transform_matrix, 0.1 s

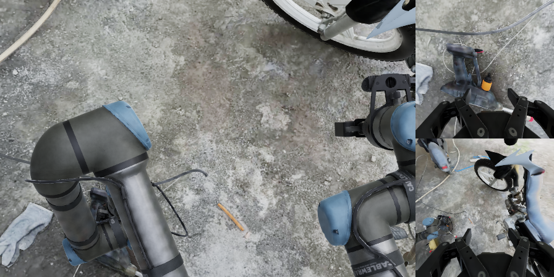R 370 -282 802, 47 -1 -88, 1 -100 2, 87. L 434 275 100, 1 7 -100, -16 -98 -7, 88. Camera -230 60 1984, 45 -2 -90, -4 -100 0
right matrix: 0.881 0.008 0.473 0.370 0.015 -1.000 -0.012 -0.282 0.473 0.018 -0.881 0.802; gripper: 0.087
left matrix: 0.987 -0.162 0.008 0.434 -0.163 -0.984 0.074 0.275 -0.004 -0.074 -0.997 0.100; gripper: 0.088

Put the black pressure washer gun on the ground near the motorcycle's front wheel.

left matrix: 0.987 -0.162 0.009 0.434 -0.162 -0.984 0.076 0.275 -0.003 -0.076 -0.997 0.100; gripper: 0.086
